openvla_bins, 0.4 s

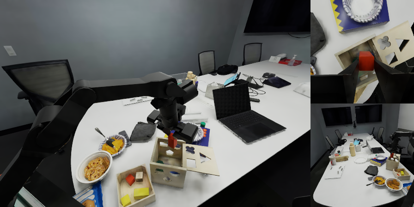R 68 129 469, 19 73 65, 79 28 -55, 24. Camera 567, -3 -85 -52

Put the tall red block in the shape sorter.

133 171 157 120 122 137 39
